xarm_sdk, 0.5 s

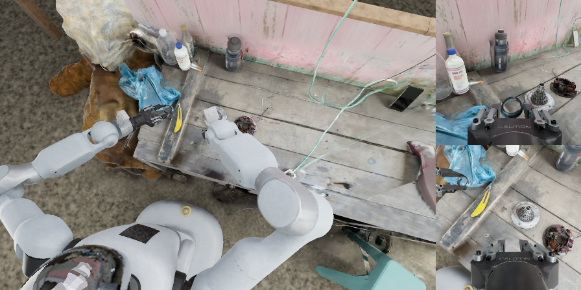R 517 -57 224, 27 21 -94, 60 -80 -1, 28. L 567 171 167, 72 -51 -48, -57 -82 2, 44. Camera 240 -172 1246, 21 7 -97, 30 -95 0
right.set_servo_cartesian([516.7, -57.3, 224.2, -179.6, -20.3, 36.9])
right.set_gripper_position(239)
left.set_servo_cartesian([567.0, 171.4, 167.0, 177.5, -61.6, -32.5])
left.set_gripper_position(371)

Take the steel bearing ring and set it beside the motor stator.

right.set_servo_cartesian([515.6, -58.7, 223.3, -179.8, -20.2, 37.0])
right.set_gripper_position(233)
left.set_servo_cartesian([524.8, 101.7, 164.2, 177.5, -65.0, -41.5])
left.set_gripper_position(0)
